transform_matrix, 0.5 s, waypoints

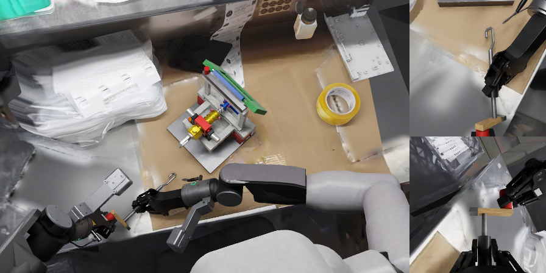R 309 167 28, 21 86 -46, 58 27 77, 21. L 299 246 64, 12 -25 -96, -91 -42 -1, 20. Camera 108 61 1099, 29 -10 -95, -34 -94 0
right matrix: -0.788 0.579 0.209 0.309 0.428 0.270 0.863 0.167 0.443 0.769 -0.461 0.028; gripper: 0.021
left matrix: 0.398 -0.909 0.122 0.299 -0.874 -0.416 -0.251 0.246 0.280 -0.007 -0.960 0.064; gripper: 0.020

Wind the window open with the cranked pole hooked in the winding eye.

right matrix: -0.790 0.575 0.214 0.308 0.425 0.261 0.867 0.169 0.443 0.775 -0.450 0.029; gripper: 0.036
left matrix: 0.397 -0.910 0.115 0.298 -0.874 -0.414 -0.256 0.244 0.281 0.001 -0.960 0.064; gripper: 0.000
